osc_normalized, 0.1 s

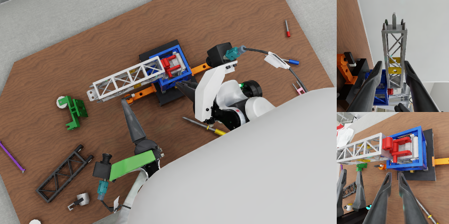R 291 -57 135, 71 33 -63, -3 -87 -49, 10. L 298 57 120, 100 -5 0, 0 -3 100, 30. Camera 151 45 817, 15 -8 -99, -45 -89 0

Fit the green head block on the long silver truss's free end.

[-0.006, -0.015, 0.007, -0.010, -0.006, 0.006, 0.50, -0.006, 0.018, -0.006, 0.020, 0.004, -0.007, 0.16]
